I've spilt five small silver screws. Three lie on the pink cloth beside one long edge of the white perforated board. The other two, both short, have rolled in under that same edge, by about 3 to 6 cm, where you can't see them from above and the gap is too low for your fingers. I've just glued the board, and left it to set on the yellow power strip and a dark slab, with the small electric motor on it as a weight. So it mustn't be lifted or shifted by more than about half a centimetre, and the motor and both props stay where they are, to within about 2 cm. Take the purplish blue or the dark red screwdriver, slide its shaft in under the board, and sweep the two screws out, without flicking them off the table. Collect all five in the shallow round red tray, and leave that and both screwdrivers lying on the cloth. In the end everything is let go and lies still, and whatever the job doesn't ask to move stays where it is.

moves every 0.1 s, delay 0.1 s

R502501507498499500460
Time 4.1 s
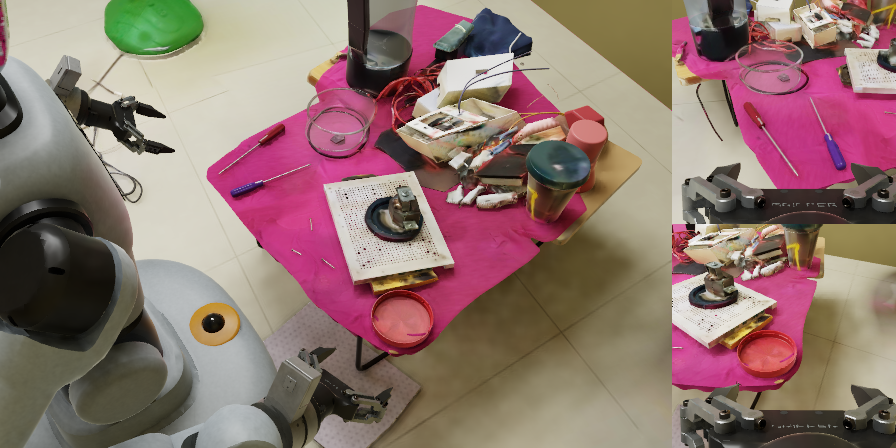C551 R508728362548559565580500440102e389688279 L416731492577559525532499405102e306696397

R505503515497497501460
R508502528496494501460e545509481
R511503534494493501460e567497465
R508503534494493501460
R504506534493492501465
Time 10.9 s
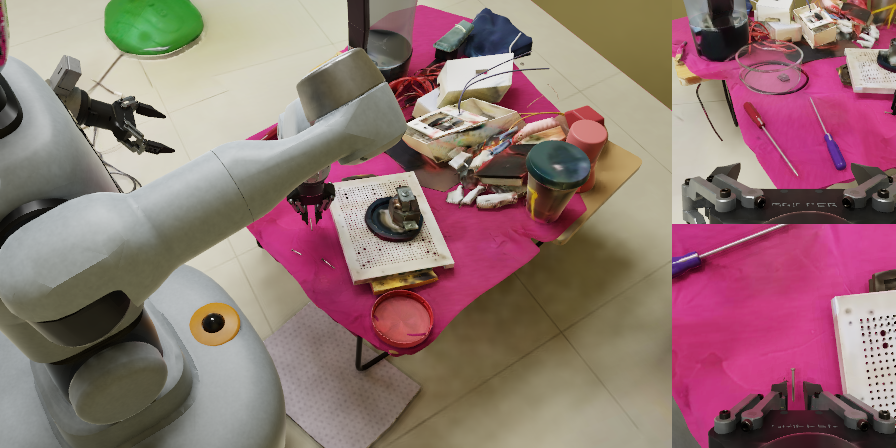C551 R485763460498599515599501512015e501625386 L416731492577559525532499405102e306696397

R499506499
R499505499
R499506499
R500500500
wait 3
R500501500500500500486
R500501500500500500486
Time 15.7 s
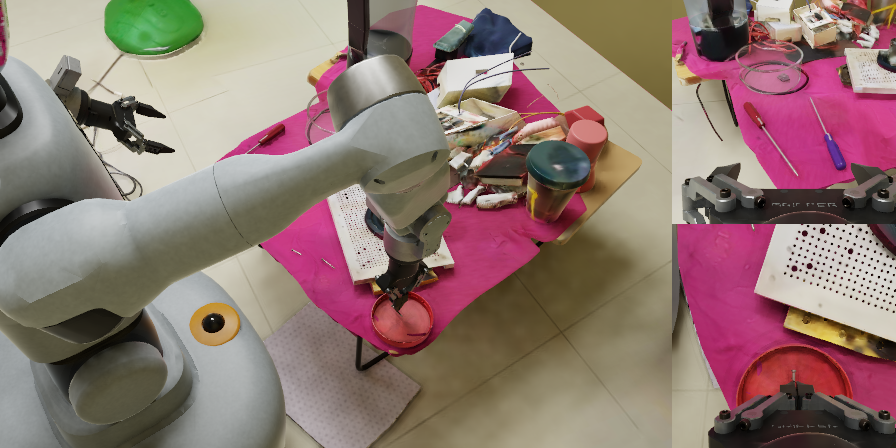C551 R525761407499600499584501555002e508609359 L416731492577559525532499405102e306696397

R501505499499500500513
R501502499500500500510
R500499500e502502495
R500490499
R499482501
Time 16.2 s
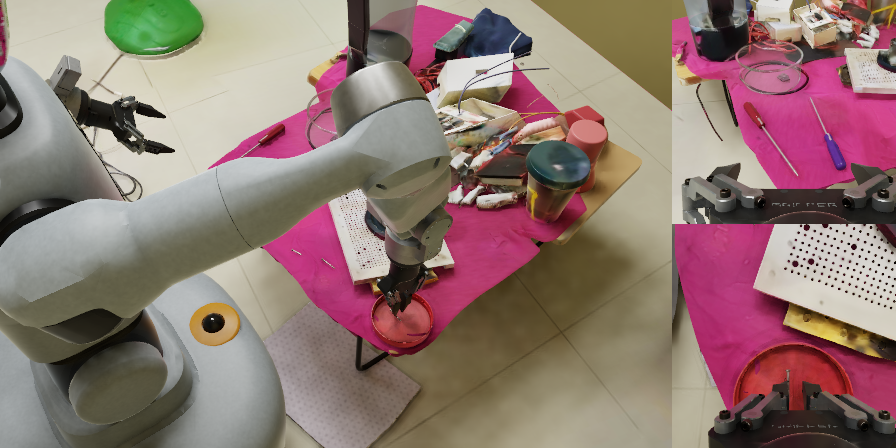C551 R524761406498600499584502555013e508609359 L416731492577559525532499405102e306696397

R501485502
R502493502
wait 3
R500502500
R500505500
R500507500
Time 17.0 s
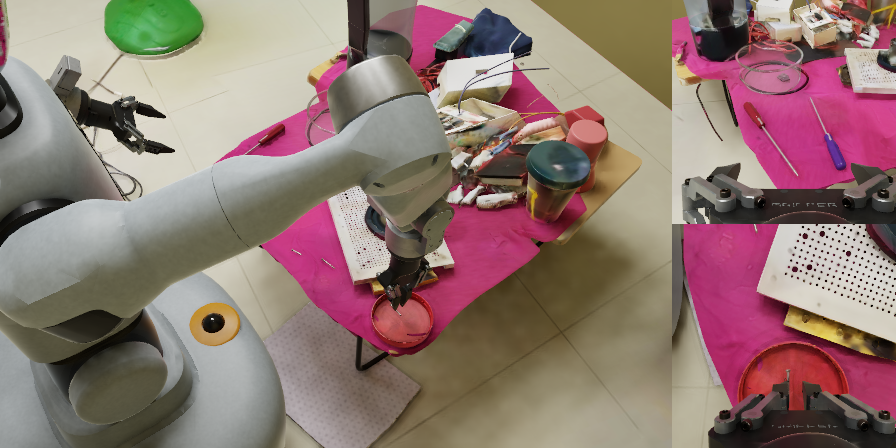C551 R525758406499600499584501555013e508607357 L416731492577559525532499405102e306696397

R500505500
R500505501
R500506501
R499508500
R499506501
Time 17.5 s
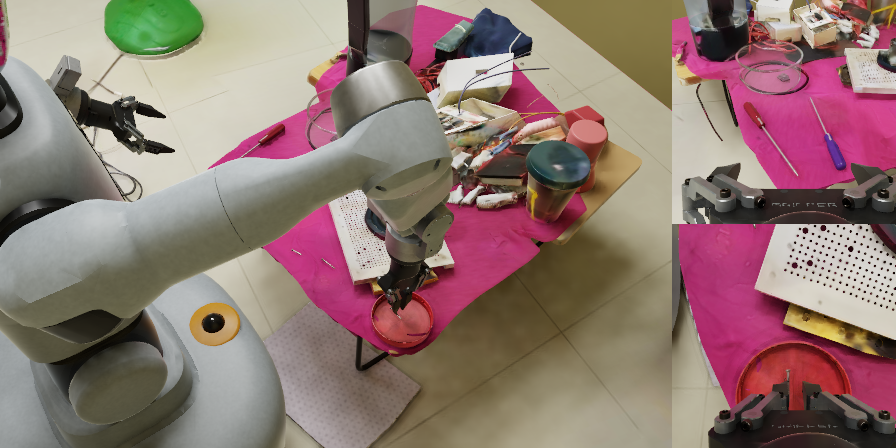C551 R525760406499600499584501555013e508609358 L416731492577559525532499405102e306696397

R499504501
R500504501
R500505501
R499505501
R499505501
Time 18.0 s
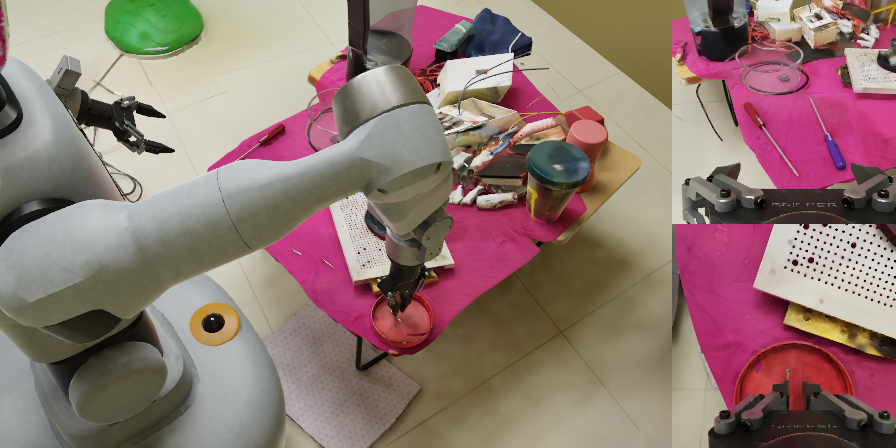C551 R525762406499600499584501555013e509611358 L416731492577559525532499405102e306696397

R499505501
R499505501
R499505501
R499505502
R499507501
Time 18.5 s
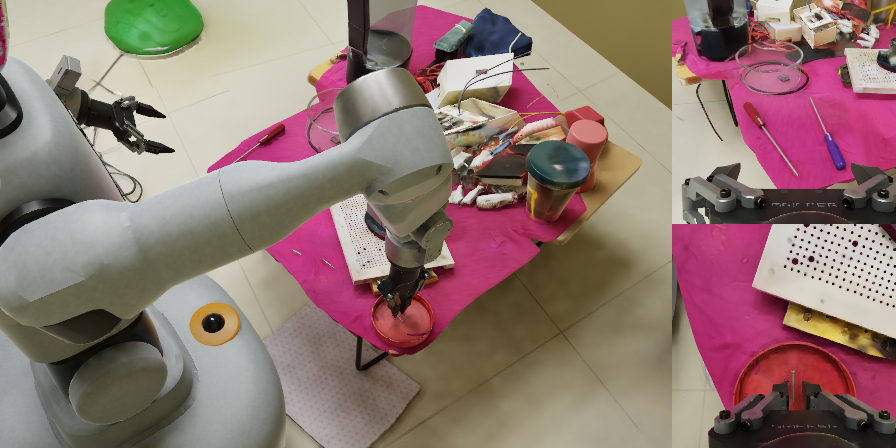C551 R525763406499600499584501555013e509612359 L416731492577559525532499405102e306696397

R500500500
R500500500
hold
hold
R500499500
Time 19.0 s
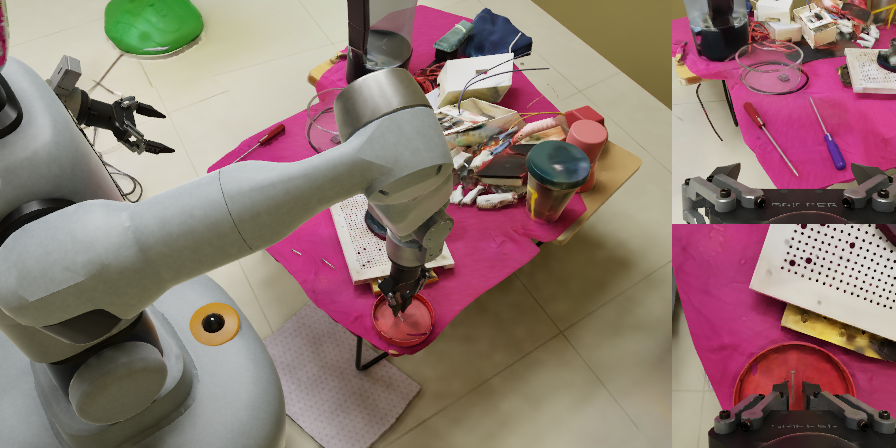C551 R525763407499600499584501555013e509611359 L416731492577559525532499405102e306696397

R500497500
R500488500
R500480500
R502486500
R502495499e501498493
R500500498
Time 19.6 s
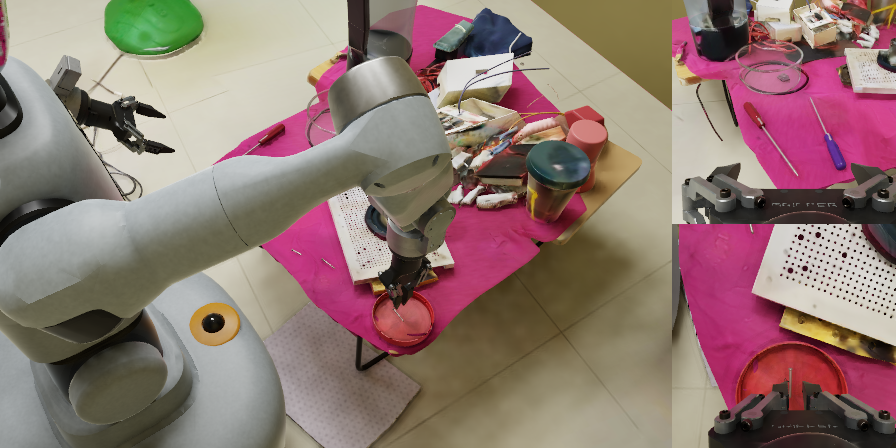C551 R526758407499600499583501555013e508608358 L416731492577559525532499405102e306696397

hold
R498501500
R498501499
hold
hold
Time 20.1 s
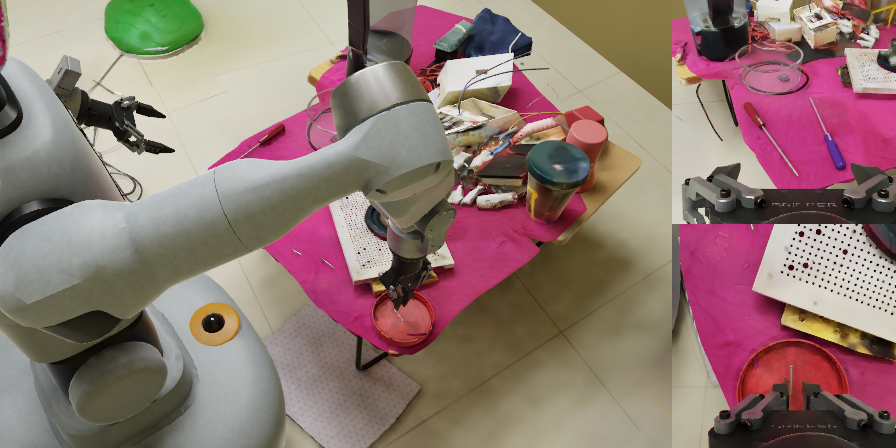C551 R526758407499600499584501555013e508607357 L416731492577559525532499405102e306696397

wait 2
R495491504500499500500
R490483508500497500500
R482481517501495499500
R476484522501493499500
R474488521500493500500
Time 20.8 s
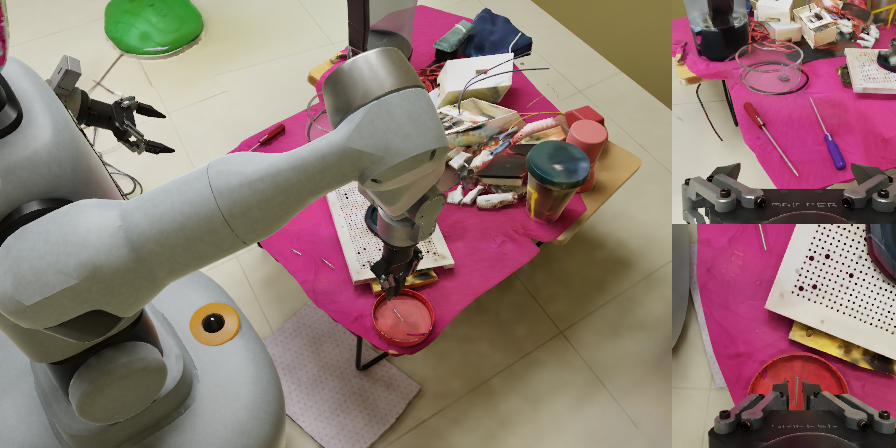C551 R520753410499600499581501559013e507605358 L416731492577559525532499405102e306696397

R474493522500494500500
R472497523500494500500e497502512
R469498524500494500500e498504513
R479500515500496500500
R479500515500496500500
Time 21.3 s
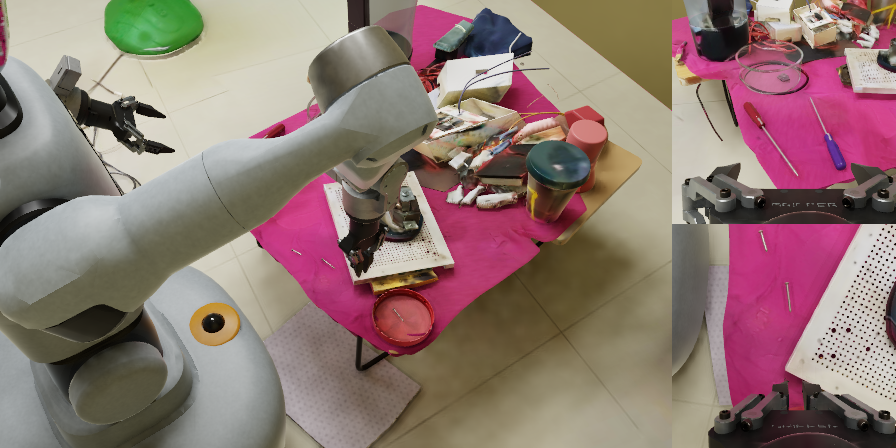C551 R506750421499600499574501567013e504604365 L416731492577559525532499405102e306696397

R475501518500495500500
R467500524500493500500
R479500515500496500500
R480500515500496500500e498505510
R476501518500495500500
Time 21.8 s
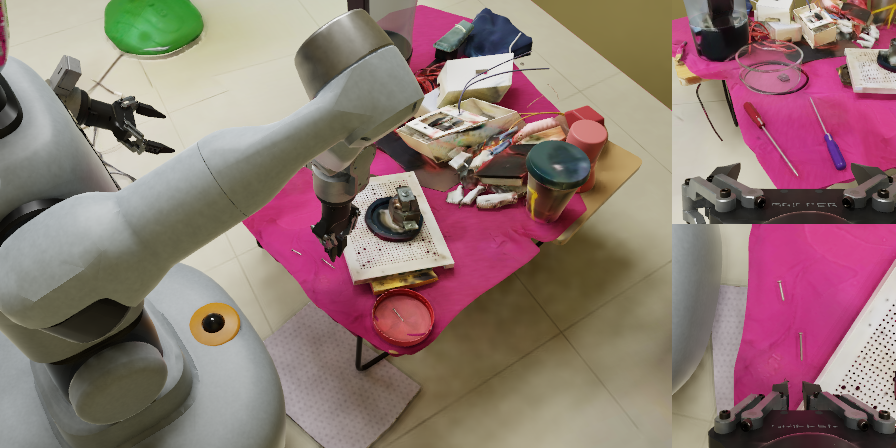C551 R496750429501600498569501572013e502605372 L416731492577559525532499405102e306696397

R467501524501494501500
R480500515500496500500
R484504513500496500500
R485508514500496500500
R482509514500495500500
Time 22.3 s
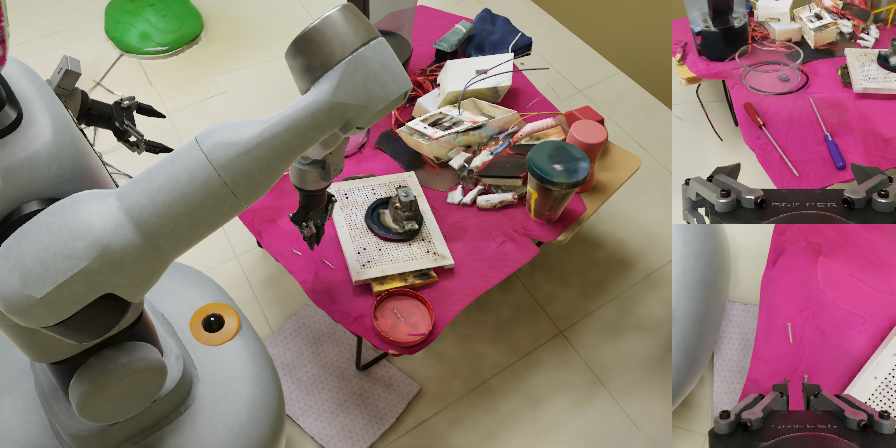C551 R485752437500600499563501578013e500608379 L416731492577559525532499405102e306696397

R486507511500496500500e500513509
R490505508e502511504
R493507506500499501500
R497508504
R497508503500498500500
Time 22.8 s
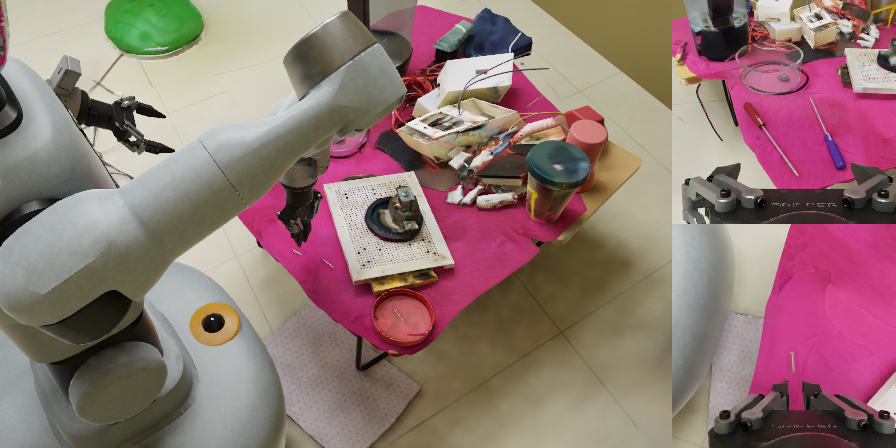C551 R480755441500600499560501580013e499612383 L416731492577559525532499405102e306696397

R498507502
R499507501
R499507501
R499507501500499499500e503510501
R499505501e503509499
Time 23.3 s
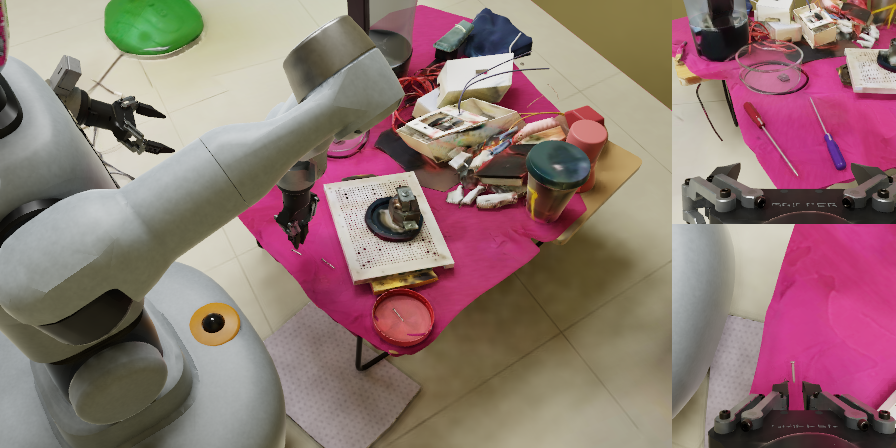C551 R479758442501600499558501582013e499615384 L416731492577559525532499405102e306696397

R497502501
R500500502
hold
hold
hold
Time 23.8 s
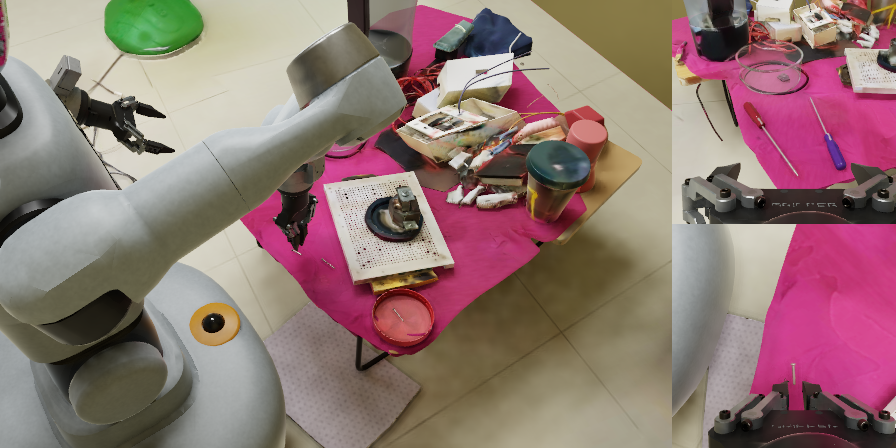C551 R479759442500600499558501581013e500617384 L416731492577559525532499405102e306696397

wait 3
R498505501
R497510502
R496512501
R497512501
R499510500
R500508499
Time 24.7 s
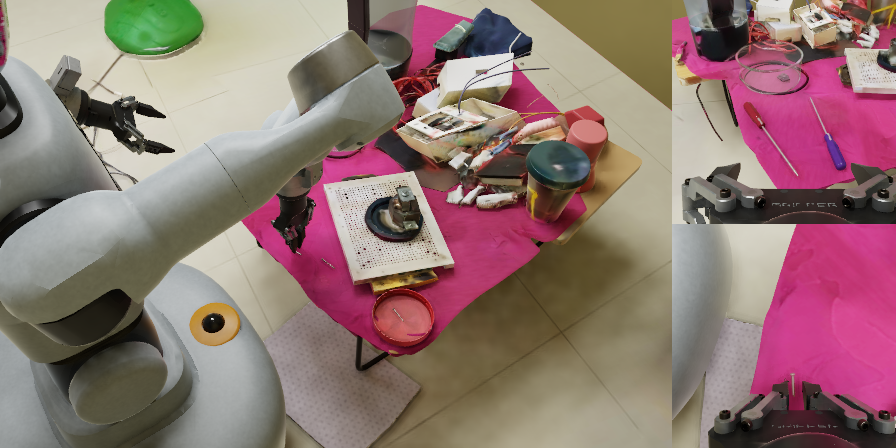C551 R477763443500600499558501581013e500620386 L416731492577559525532499405102e306696397

R501504499500499500487e503506498
R501503499500499500487e503505498
R499502497499501501494
R499502497
R499502497
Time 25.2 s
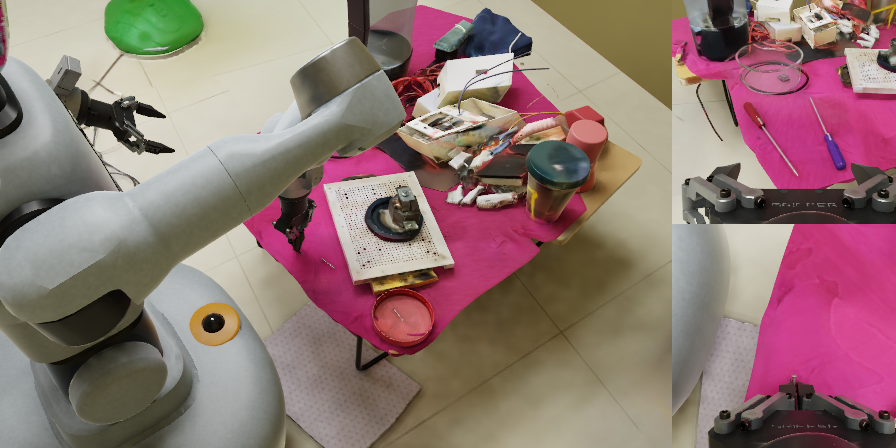C551 R478764444500600499558501582002e500621386 L416731492577559525532499405102e306696397

R499502497
R499495497
R499489497
R504475496
R510465495
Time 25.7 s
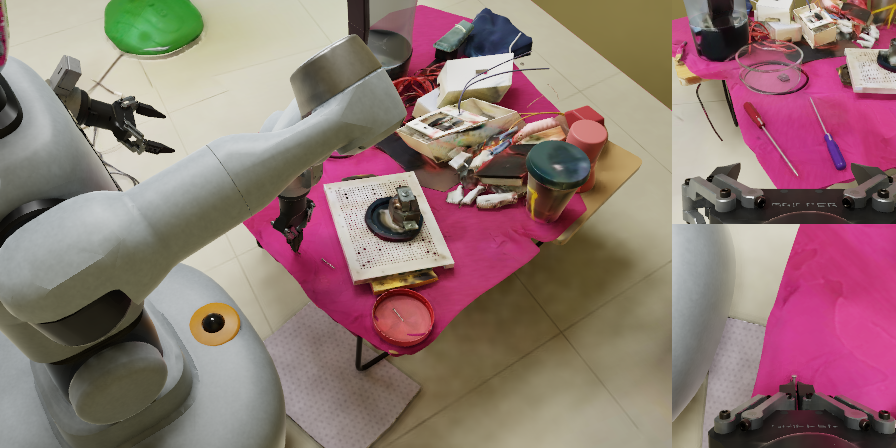C551 R477760442499600498558502582002e500619384 L416731492577559525532499405102e306696397

R509475498
R504490501
hold
hold
hold
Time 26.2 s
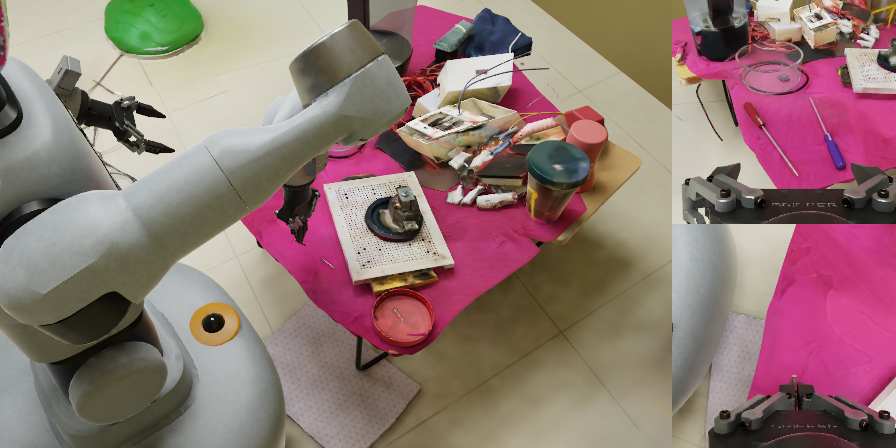C551 R480754441500600499558501582002e501613380 L416731492577559525532499405102e306696397

hold
R505497495
R511494491
R522494483
R528494478500501499499
R526496479
R525498478500502499499
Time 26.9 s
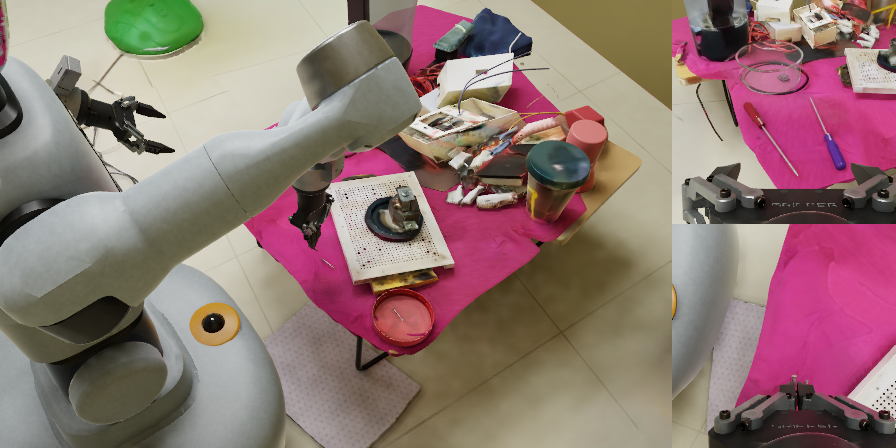C551 R488751434500600499558501581002e503609373 L416731492577559525532499405102e306696397

R527501475
R530502473
R519501483
R519501483499502500499
R523502479
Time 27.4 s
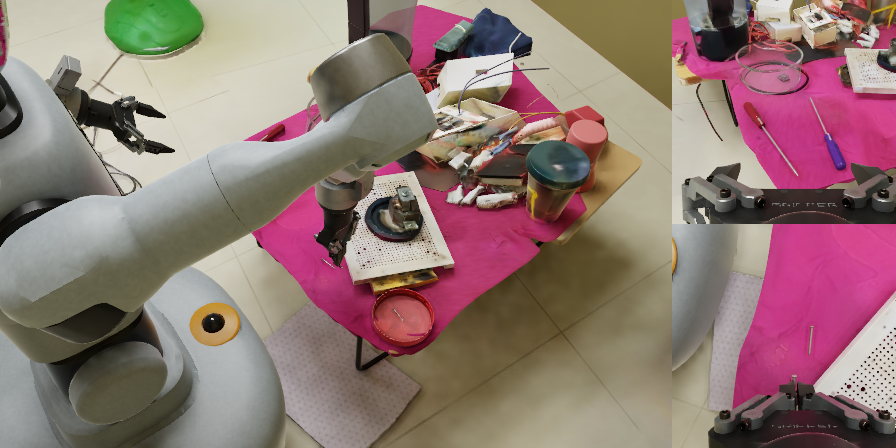C551 R498751425499600499559501581002e506607364 L416731492577559525532499405102e306696397

R531503473
R520502483e505501484
R520502483500502499499e505502484
R523503480
R528504474499502500499
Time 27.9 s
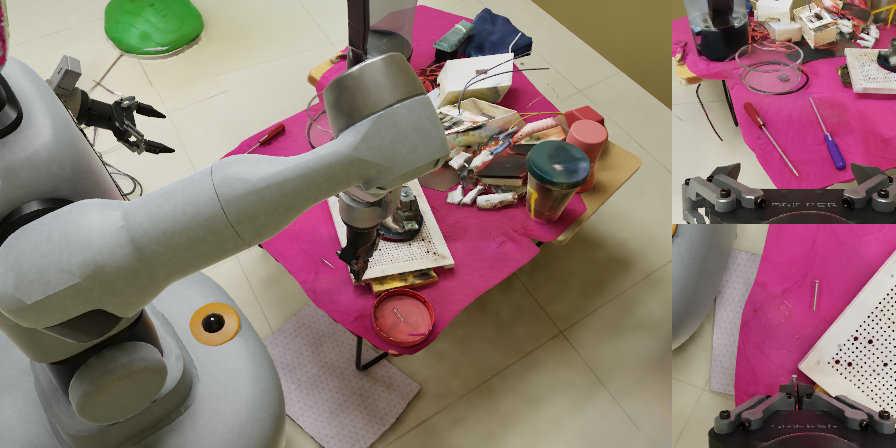C551 R509752415500600499560501580002e508607357 L416731492577559525532499405102e306696397

R529508475499503500499
R529513477500503499499
R518511483
R509515488e506514493
R507519493500501500499e507518496
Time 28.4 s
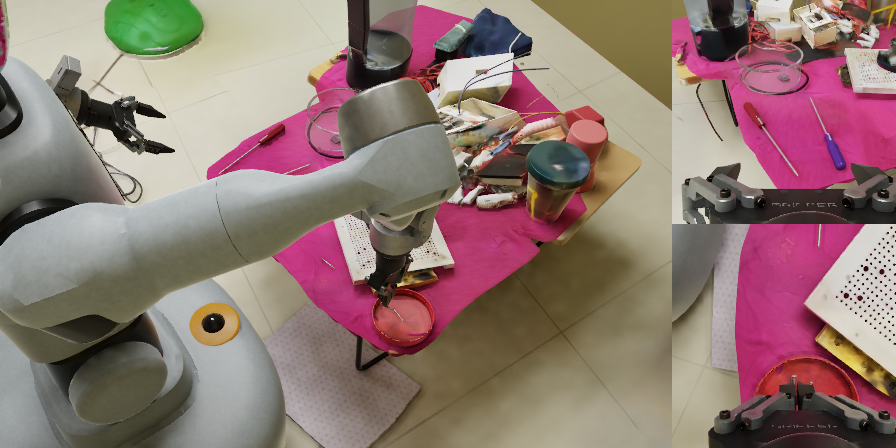C551 R520756406501600499562500579002e510609351 L416731492577559525532499405102e306696397

R504517494
R503512497
R504510498
R503508497500501500514
R501506497499501500513
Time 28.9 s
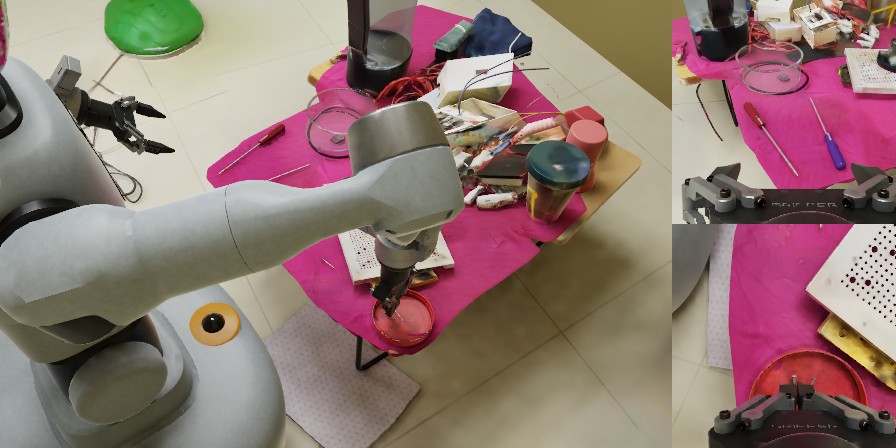C551 R521762405500600499563501578004e512614350 L416731492577559525532499405102e306696397

R501503498499501500510
R501501498
R500490499
R500480499
R502484500
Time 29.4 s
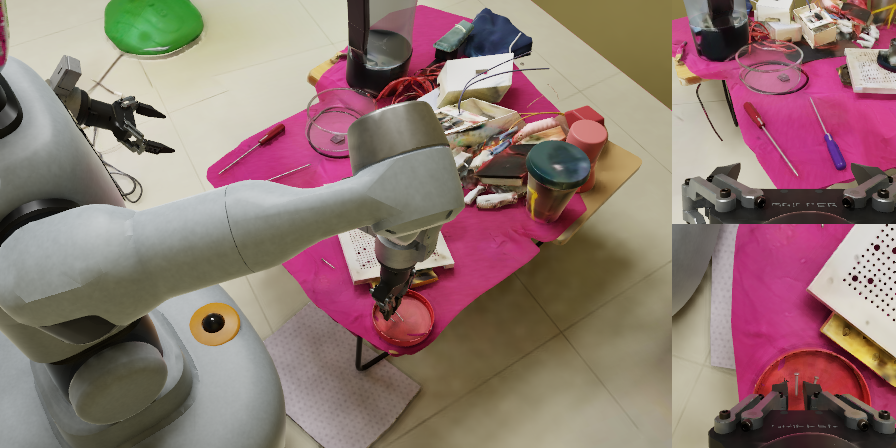C551 R521759404500600498563502577014e511613349 L416731492577559525532499405102e306696397

R503494500e500499492
Re502503494
hold
hold
hold
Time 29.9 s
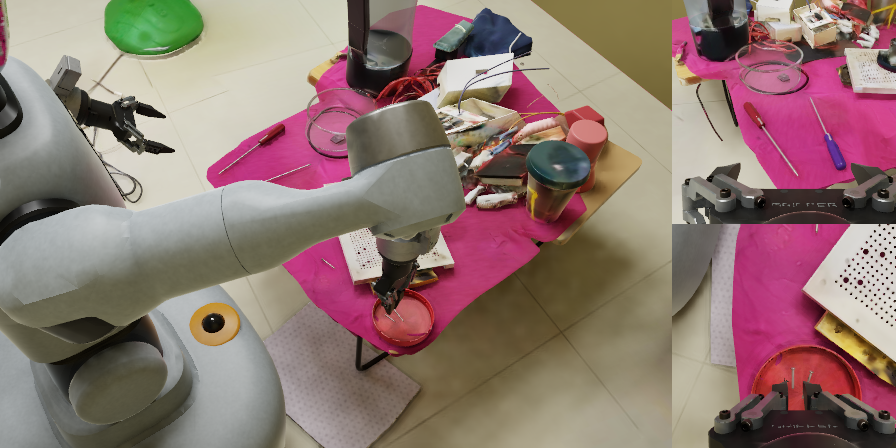C551 R522757404500600499564501577014e511611347 L416731492577559525532499405102e306696397

hold
hold
hold
R496493504 L508506498499499503460
R493485508 L517512497497497505460
R487483517 L528514493497497506460e476488551
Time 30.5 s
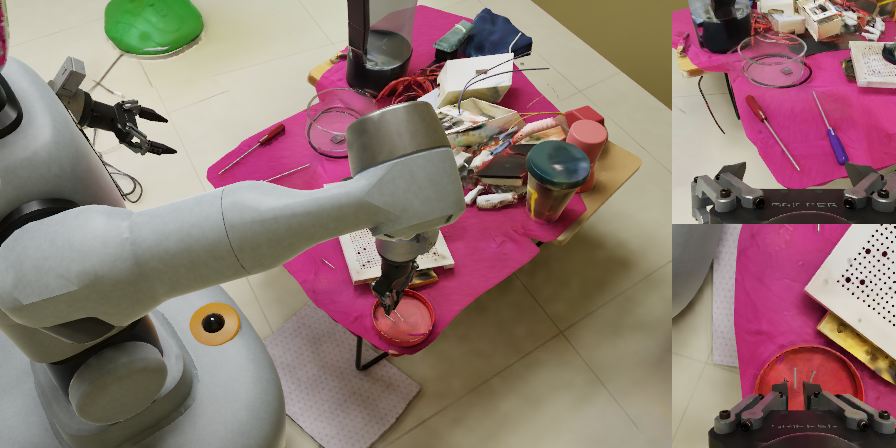C551 R520755405500600498564502577014e511611348 L418734492573563526535498406074e304694406

R483485522501500500500 L532516493496497507460e449454601
R480487523 L529525486495499511471e457441631
R479492524500501500500 L528531485494498513484e487454633
R477496527 L529532485494498513495e516473623
R475499528 L530530488495498513500e537491604
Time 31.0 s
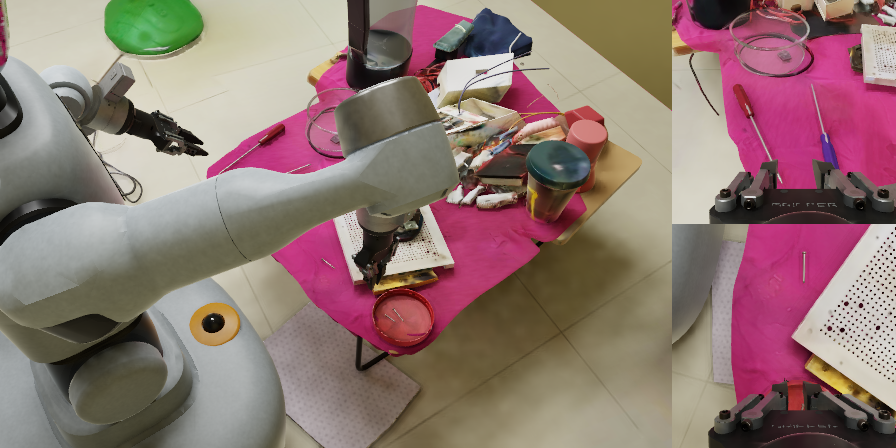C551 R511750416500600498566501575014e509609354 L433743489562574526543496410033e299684446

R475501527501500500500 L530525491497498511500e548506579
R476501527 L531521493497498509500
R476501525500500500500e492501527 L531520494496497508500
R485500517e492496522 L521510498498498504500e535506531
R490505513 L515506499500500503500e523502519
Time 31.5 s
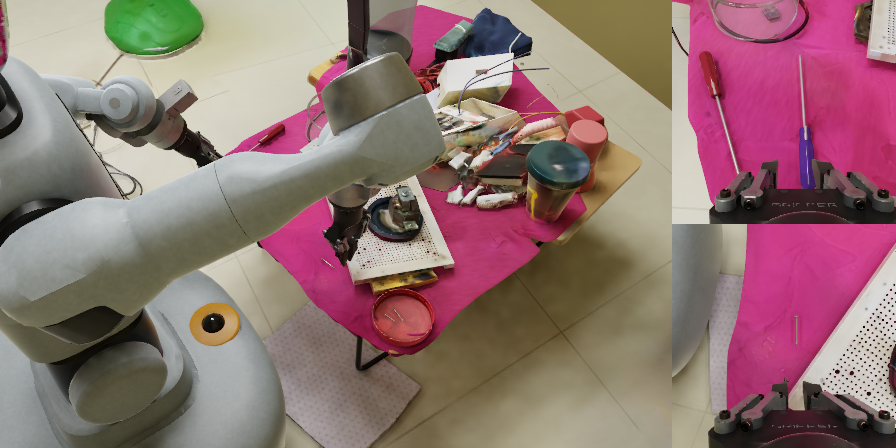C551 R500751428499600499566501575014e507611364 L446753486548584523548497412033e319688477

R492508513500501499500 L510507500499499504500
R488510512 L511507498498499503500
R489509511 L509505500e515501511
R492507508 L506504500500500501500e512495513
R494507505e495500512 L502502501
